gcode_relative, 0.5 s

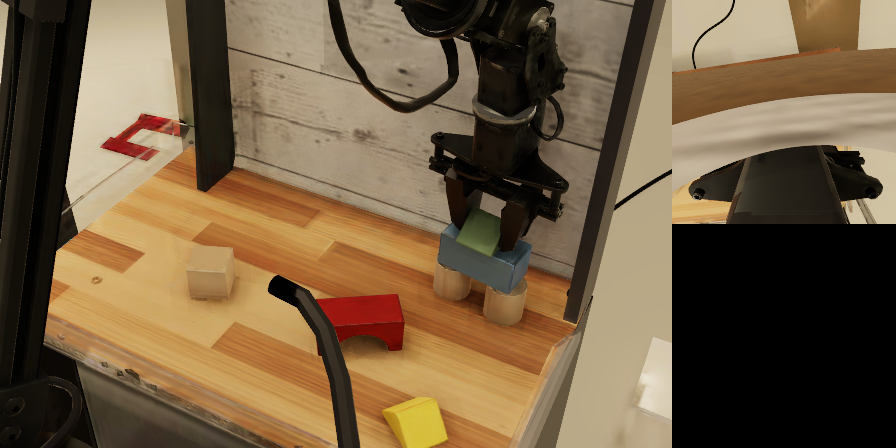R 354 -98 76, 7 0 -100, -15 -99 -1, 28. Camera -124 -241 456, 69 38 -62, 49 -87 0

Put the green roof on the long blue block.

G91 G1 X-0.5 Y0.2 Z-0.1 A-0.1 B0.0 C0.3 S43.2
